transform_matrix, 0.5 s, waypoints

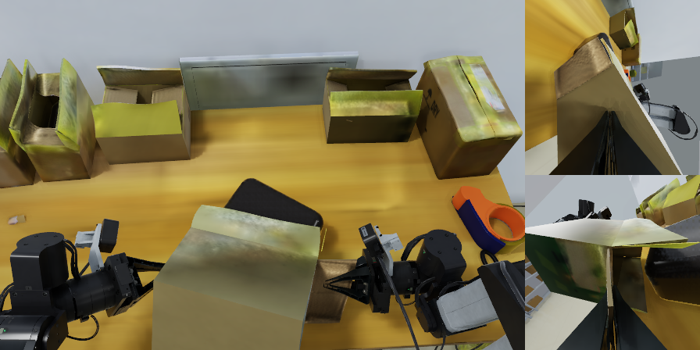R 188 -110 130, 1 100 -4, 86 -3 -52, 2. L 200 169 197, 41 -80 -43, 3 -46 89, 5. Camera -48 22 880, 52 -3 -85, -5 -100 0
right matrix: 0.516 0.857 0.009 0.188 0.028 -0.027 0.999 -0.110 0.856 -0.515 -0.038 0.130; gripper: 0.002
left matrix: 0.911 0.030 0.411 0.200 0.377 -0.459 -0.804 0.169 0.165 0.888 -0.430 0.197; gripper: 0.005

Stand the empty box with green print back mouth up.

right matrix: 0.525 0.851 0.021 0.190 0.027 -0.042 0.999 -0.110 0.851 -0.524 -0.045 0.127; gripper: 0.000
left matrix: 0.912 0.023 0.409 0.197 0.373 -0.456 -0.808 0.168 0.168 0.889 -0.425 0.196
